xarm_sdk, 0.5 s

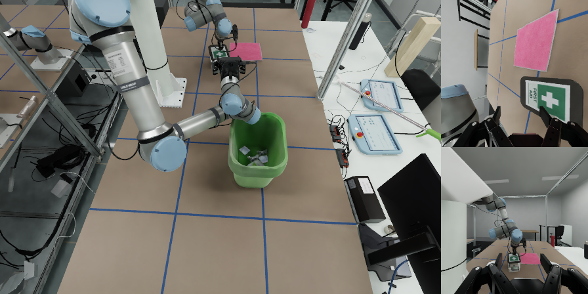R 406 -203 403, -8 100 0, 100 8 0, 88. L 331 314 191, -16 75 -65, 13 -63 -76, 88. Camera 425 -1125 1021, -4 57 -82, 100 5 -1
right.set_servo_cartesian([406.1, -203.3, 402.7, -39.1, -89.8, -46.0])
right.set_gripper_position(850)
left.set_servo_cartesian([330.5, 314.4, 190.9, -130.2, 0.3, 12.1])
left.set_gripper_position(850)

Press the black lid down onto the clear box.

right.set_servo_cartesian([391.0, -185.5, 431.0, -43.4, -89.8, -41.8])
left.set_servo_cartesian([332.1, 314.2, 192.7, -130.2, 0.3, 11.9])
left.set_gripper_position(849)
